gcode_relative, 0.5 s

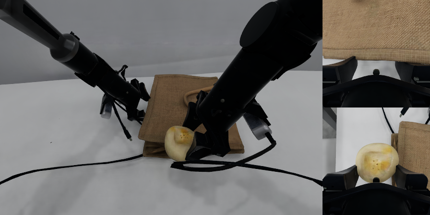R 230 -37 127, 0 46 -89, 100 -2 -1, 62. L 448 76 39, 29 -46 -84, -95 -1 -32, 76. Camera 19 8 393, 77 3 -63, -1 -100 -5

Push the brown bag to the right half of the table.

T1 G91 G1 X0.0 Y0.0 Z0.0 A0.0 B0.0 C0.0 S55.2
T2 G91 G1 X0.2 Y-7.5 Z0.1 A0.0 B0.0 C0.0 S75.1
